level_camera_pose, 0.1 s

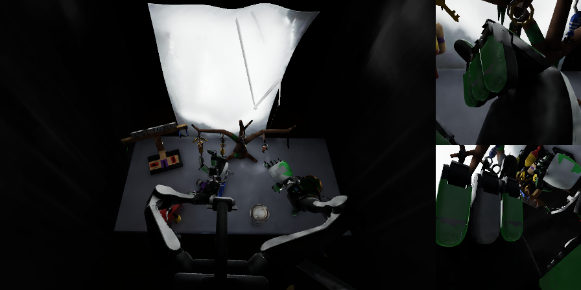R 261 1119 564, -61 77 19, 32 46 -83, 95, tips 33 134 68, 38 10 78, 23 75 5, 37 73 -8, 46 76 -27. L -72 1131 695, -69 -7 72, 72 -1 69, 42, tips 20 -105 82, 22 -37 85, 17 -74 18, 35 -74 8, 51 -73 -3. Camera 1291, 0 83 56, 100 0 0
R565780391439577519532546417095t500500500i500500500m500500500r500500500l500500500 L482783424431493572572499569042t500500500i500500500m500500500r500500500l500500500

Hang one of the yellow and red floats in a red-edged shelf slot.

L480782427431493572572500570038t500499500i500501500
